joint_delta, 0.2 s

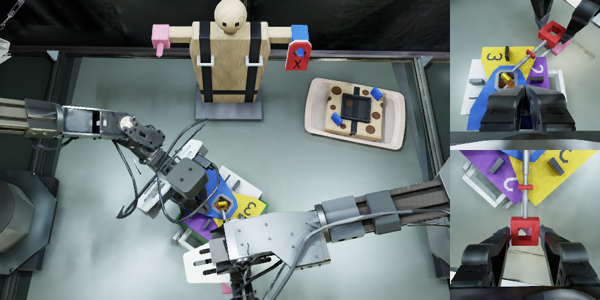R joints 10 28 -15 0 77 -90, -84 12 111, 0 1 -100, 20 -98 -1, 36. L joints 19 2 39 -65 38 103, 13 66 101, -41 -58 -71, -82 58 0, 0. Camera -176 27 808, 40 0 -92, 2 -100 0

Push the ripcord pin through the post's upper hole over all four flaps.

R500503500500501501464 L499506506494492495500
